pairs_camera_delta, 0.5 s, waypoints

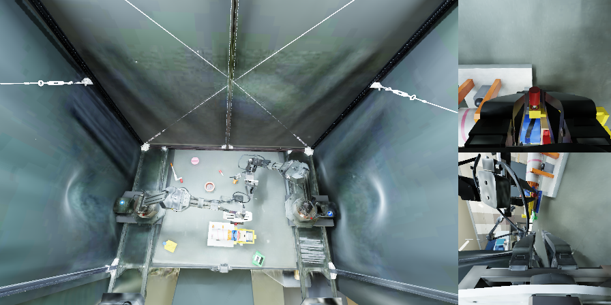R 124 261 1140, -14 98 -15, -18 12 98, 12. L 39 401 1090, -4 57 82, 100 7 -1, 13. Camera 1252, 3 -43 -90

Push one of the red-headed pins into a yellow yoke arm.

R: position x=+0 y=+0 z=+0 rotation rx=+0.0 ry=+0.1 rz=-0.1 grip=-1 | L: position x=+0 y=+8 z=-2 rotation rx=-0.4 ry=+0.2 rz=+0.3 grip=-13
